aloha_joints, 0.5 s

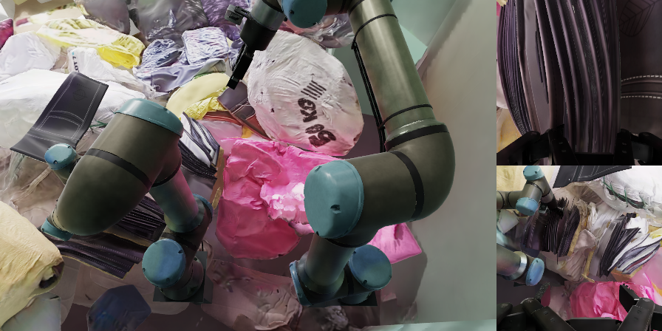R joints 102 -81 66 -67 -60 109, 443 96 573, -22 47 -85, 95 -7 -29, 87. L joints -20 -91 -138 -37 97 6, 220 601 166, -11 10 -99, -90 41 14, 53. Camera -159 32 1140, 50 2 -87, 2 -100 -1
[-0.344, -1.589, -2.414, -0.651, 1.701, 0.112, 0.61, 1.780, -1.416, 1.149, -1.170, -1.040, 1.905, 1.00]

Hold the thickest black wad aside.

[-0.519, -1.708, -2.352, -0.650, 1.863, -0.061, 0.18, 1.780, -1.417, 1.150, -1.171, -1.040, 1.905, 1.00]
